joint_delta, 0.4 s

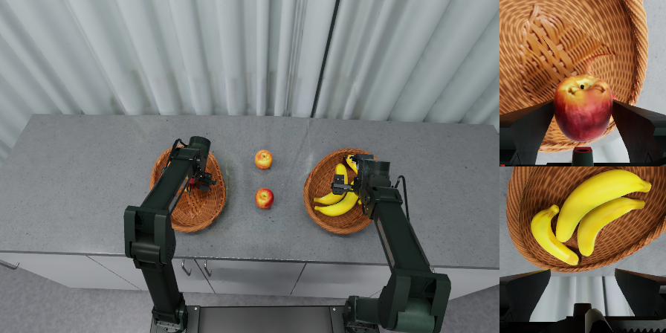R joints -7 81 57 -27 0 0, 376 -290 153, 63 -7 -77, 11 99 0, 83. L joints -9 109 86 -53 -23 2, 413 256 107, 28 34 -90, 9 92 38, 65. Camera -93 22 976, 55 2 -84, 0 -100 -2

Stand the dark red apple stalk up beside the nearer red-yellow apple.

R500500500500500500501 L500492504496493496460
